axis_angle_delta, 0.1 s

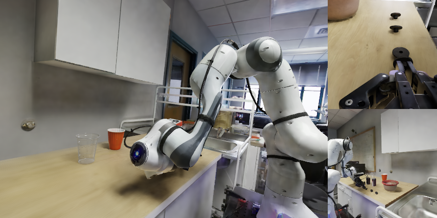R 388 73 167, 0 -92 -38, -100 0 1, 12. Camera 85 741 464, 54 -84 -6, -83 -54 9

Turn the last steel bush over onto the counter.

position: 0.0 1.0 -0.3; rotation: 0.98 -0.16 -0.15 0.5; gripper: 0.0
